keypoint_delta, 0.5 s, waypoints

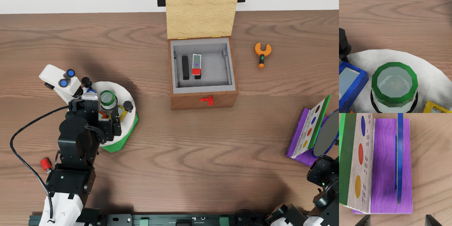R 393 748 144, 33 71 62, 89 -1 -45, 34. L -204 725 284, 5 47 88, 100 0 -5, 86. Camera 914, -2 94 35, 100 2 0

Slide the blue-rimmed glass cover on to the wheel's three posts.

R500500500504500498496500502 L501495499505492503496493504
